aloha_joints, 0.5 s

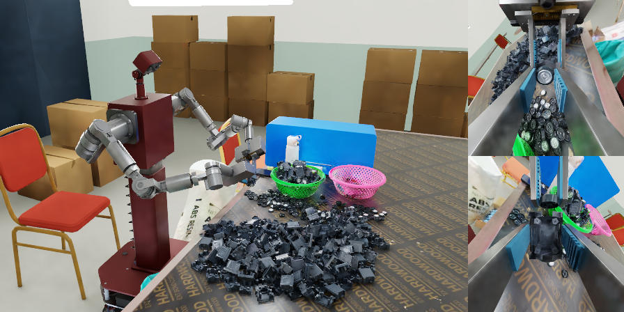R joints -40 77 54 -65 82 62 -91, 526 -13 142, 24 84 -48, 86 5 51, 40. L joints -126 -84 129 -96 -53 61 59, 517 37 161, 32 -83 -46, -85 -3 -53, 23. Camera 1034 -1616 863, -32 88 -34, 94 34 0
[-2.196, -1.463, 2.248, -1.681, -0.924, 1.058, 1.038, 0.31, -0.700, 1.350, 0.938, -1.133, 1.440, 1.084, -1.585, 0.54]

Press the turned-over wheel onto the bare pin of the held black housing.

[-2.199, -1.497, 2.255, -1.618, -0.931, 1.034, 1.063, 0.00, -0.699, 1.351, 0.936, -1.134, 1.439, 1.085, -1.580, 0.00]
